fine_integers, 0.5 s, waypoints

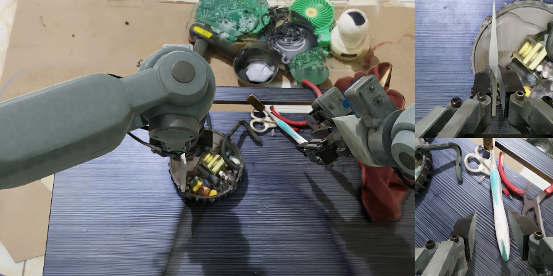R 577 -131 47, 40 37 -84, 69 -72 1, 36. L 533 73 54, 17 1 -98, 4 -100 0, 8. Camera 112 18 929, 47 2 -88, 4 -100 0
57696,-13129,4653,-26249,-10535,-7863,3568,53316,7285,5448,-31222,-671,-2719,815

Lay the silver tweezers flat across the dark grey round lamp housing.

59162,-12694,4252,-26258,-11136,-6987,3533,53655,7096,3718,-31250,-129,-2821,0
